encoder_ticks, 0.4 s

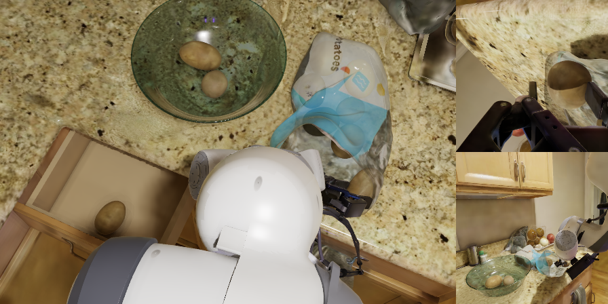R joints -7 18 -3 -138 -94 135 108, 489 -219 48, 20 -76 -61, 62 58 -52, 57. Camera 144 -32 1010, 38 5 -92, 12 -99 0
1974,2249,2012,483,974,3585,3279,57

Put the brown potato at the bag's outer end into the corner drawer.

1969,2280,2011,510,973,3600,3282,57
